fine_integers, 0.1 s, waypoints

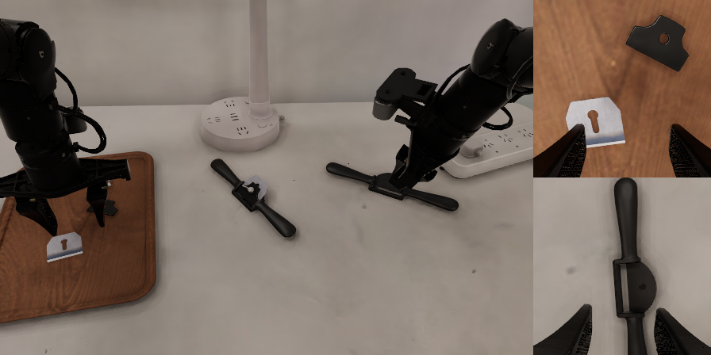R 499 -224 63, 32 24 -92, 81 -58 12, 41. L 419 226 46, 4 -1 -100, 23 -97 2, 54. Camera -5 -20 468, 77 -1 -64, -1 -100 0
49924,-22416,6278,-26634,-14062,-6160,4129,41879,22555,4580,31049,3670,677,5360

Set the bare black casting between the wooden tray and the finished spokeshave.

50106,-24418,5478,-25279,-14375,-5541,4230,41297,24561,4380,30974,4972,688,5410
